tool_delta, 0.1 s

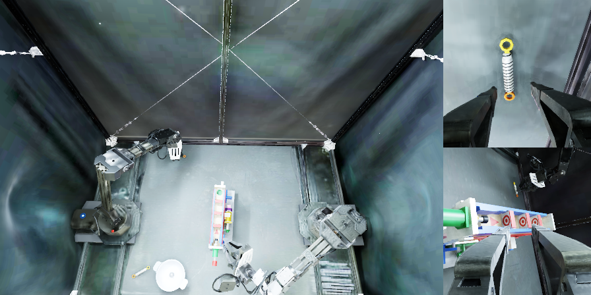R 37 969 103, -62 36 70, 15 -82 56, 22. L -188 1217 568, 2 100 2, -9 -2 100, 35. Camera 1244, 2 89 45, 100 -2 0

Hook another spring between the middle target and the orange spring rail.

R500500500500500500499 L504495512501501500501
